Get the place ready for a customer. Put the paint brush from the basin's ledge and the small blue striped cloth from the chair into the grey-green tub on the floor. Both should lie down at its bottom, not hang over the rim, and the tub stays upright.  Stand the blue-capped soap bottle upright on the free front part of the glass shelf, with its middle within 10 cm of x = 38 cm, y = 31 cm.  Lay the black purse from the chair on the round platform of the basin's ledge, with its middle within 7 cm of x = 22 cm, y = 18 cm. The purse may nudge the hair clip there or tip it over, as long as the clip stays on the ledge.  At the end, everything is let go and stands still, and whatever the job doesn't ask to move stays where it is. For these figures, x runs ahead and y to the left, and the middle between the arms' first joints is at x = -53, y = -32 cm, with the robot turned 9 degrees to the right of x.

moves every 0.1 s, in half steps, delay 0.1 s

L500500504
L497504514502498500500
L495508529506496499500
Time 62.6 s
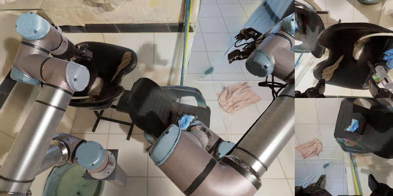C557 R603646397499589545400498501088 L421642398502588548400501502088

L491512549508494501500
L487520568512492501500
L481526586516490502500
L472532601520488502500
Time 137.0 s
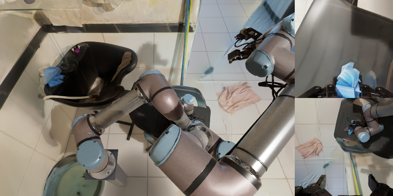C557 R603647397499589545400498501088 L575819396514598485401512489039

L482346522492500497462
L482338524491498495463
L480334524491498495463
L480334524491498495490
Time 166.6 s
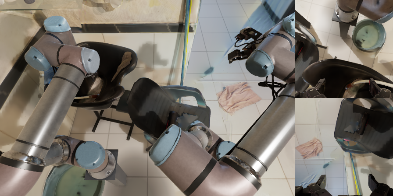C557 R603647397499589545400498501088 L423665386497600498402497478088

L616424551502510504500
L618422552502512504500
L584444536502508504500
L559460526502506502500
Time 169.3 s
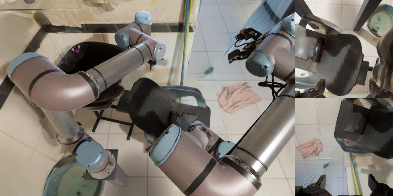C557 R603647397499589545400498501088 L495697426495599491400495502088

L629658523492512499500
L660714514490516501500
L621668506492512501500
L648724493490516501500
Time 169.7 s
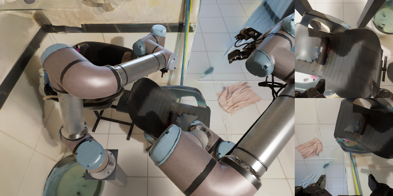C557 R603647397499589545400498501088 L513719429494599488400495508088

L612674491494512501500
L632728473492516501500
L598676474494512501500
L614726454492514501500
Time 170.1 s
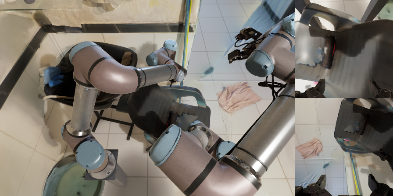C557 R603647397499589545400498501088 L528743428493599485401495514088

L616762434490516501500
L593718442490514501500
L589740427490516501500
L576744414490516503500
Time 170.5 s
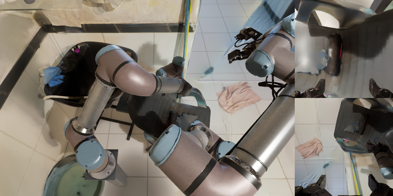C557 R603647397499589545400498501088 L540770422491598482402495520088

L555692430492512503500
L547694423492512503500
L535680424494510503500
L527664427494510501500
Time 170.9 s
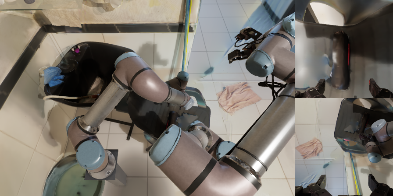C557 R603647397499589545400498501088 L547795412489597479403495526088

L518630440496508500500
L512588457496506500500
L505552473
L503528486
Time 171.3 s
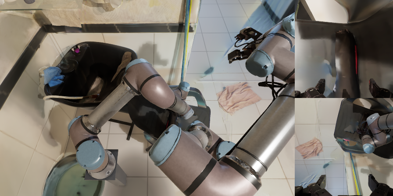C557 R603647397499589545400498501088 L549810406488597478404495529088

L501514492
L502506496
hold
hold
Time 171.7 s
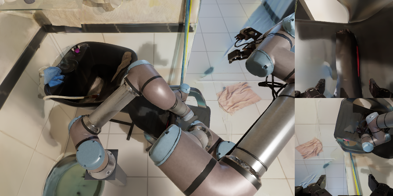C557 R603647397499589545400498501088 L550811405488597478404495529088

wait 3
L498506500
L496514500500498498500
L496522498
L494528497500498496500
L492532497
L490534497500500496500
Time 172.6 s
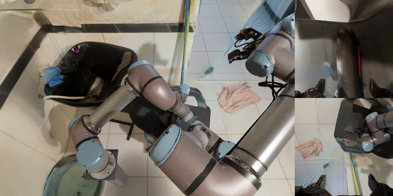C557 R603647397499589545400498501088 L550814404489597477404496529088

L490534497498500496500
L490534497
L489534495498500496500
L489534495497500494500
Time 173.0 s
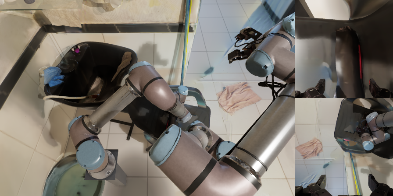C557 R603647397499589545400498501088 L549818404491597477404498529088

L492534497
L489534495
L490532497500500496500
L490530497
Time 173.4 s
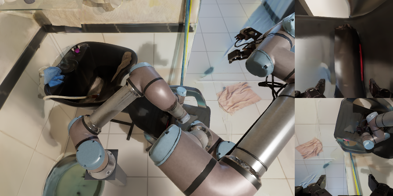C557 R603647397499589545400498501088 L548822404493597476404500529088

L492528497500500496500
L492526497
L492524497
L492522497498498498500
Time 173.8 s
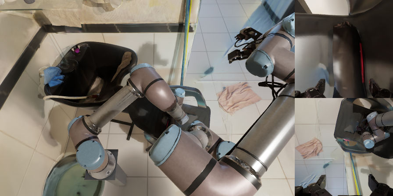C557 R603647397499589545400498501088 L548825403494597476404502529088

L494516499
L494514499
L494512499
L496512500
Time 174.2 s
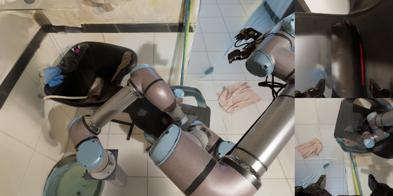C557 R603647397499589545400498501088 L547827403495597475404502529088

L496510500
L496510500
L496510500
L498508500
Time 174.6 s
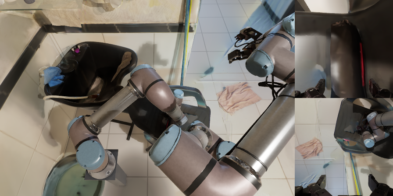C557 R603647397499589545400498501088 L547828402495597475404502529088

L498508500
L498508500
L498508500
L498506500
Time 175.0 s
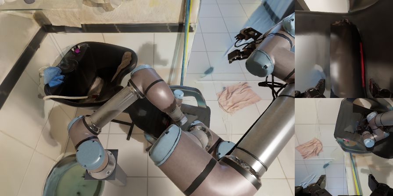C557 R603647397499589545400498501088 L547829402495597475404502529088

L498506500
L498504500
L498504500
L498504500
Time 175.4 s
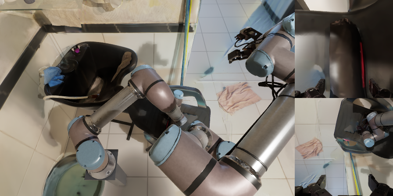C557 R603647397499589545400498501088 L546829402495597475404502529088

L498504500
L498504500
L500504500
hold
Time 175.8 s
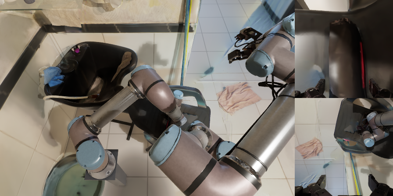C557 R603647397499589545400498501088 L546830402495597475404503528088

L500504500
hold
L498504500
L498504498
L500500500
hold
L500498500
L498496498
L498496498
L500494498
L500490498500502500500
L502490498500502500495
L504490498500502500495
L504490498500502500489
